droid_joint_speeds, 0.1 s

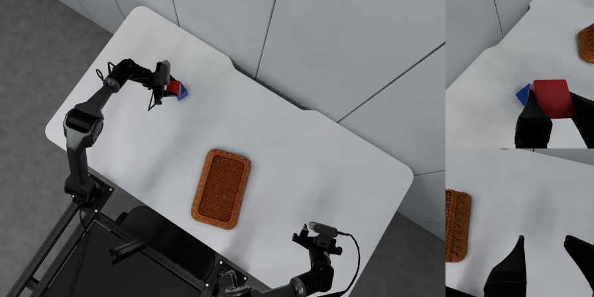R joints -44 86 -58 35 52 -79, 310 -451 195, 51 14 -85, 27 -96 0, 65. L joints 9 125 -91 -53 55 102, 489 255 123, 35 -56 -75, -86 -51 -2, 46. Camera 211 -145 1432, 14 9 -99, 54 -84 0

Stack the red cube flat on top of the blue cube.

[0.00, 0.00, 0.00, 0.00, 0.00, 0.00, 0.34, 0.00, 0.08, -0.05, -0.02, -0.02, 0.03, 1.00]
